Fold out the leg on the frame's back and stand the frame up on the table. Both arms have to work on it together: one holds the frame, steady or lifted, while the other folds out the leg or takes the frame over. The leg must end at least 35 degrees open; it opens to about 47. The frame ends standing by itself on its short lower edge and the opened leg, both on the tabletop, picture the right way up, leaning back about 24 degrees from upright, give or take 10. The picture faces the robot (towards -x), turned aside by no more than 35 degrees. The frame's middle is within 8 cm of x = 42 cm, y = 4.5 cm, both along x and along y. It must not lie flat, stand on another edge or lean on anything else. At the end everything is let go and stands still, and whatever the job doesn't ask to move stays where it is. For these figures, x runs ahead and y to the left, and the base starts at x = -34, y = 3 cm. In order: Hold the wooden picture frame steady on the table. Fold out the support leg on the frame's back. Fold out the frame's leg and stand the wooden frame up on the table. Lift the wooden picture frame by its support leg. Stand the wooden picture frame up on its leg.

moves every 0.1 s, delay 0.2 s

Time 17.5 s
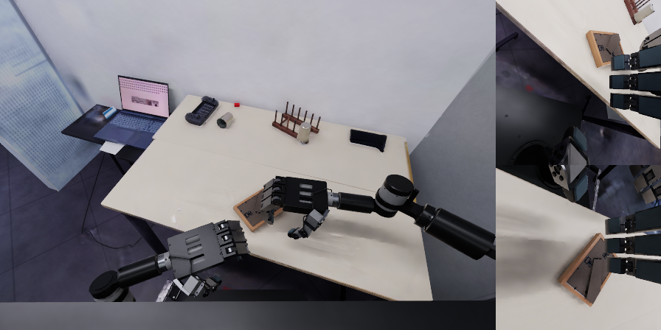C550 R529676336495600492568498427059e647629294 L484679305510599510553486584071e409639222 E500548

B516511511
B516511511
B516511512
B517511512
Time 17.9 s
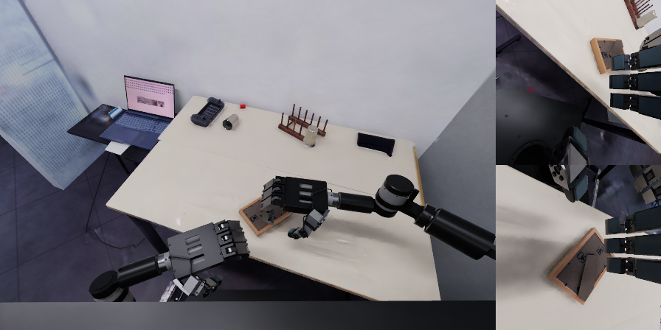C549 R527672339495600492568498427059e645625296 L483675307510599510553486583071e407635225 E500548

B517510512
B517510511
B516511511
B514508514
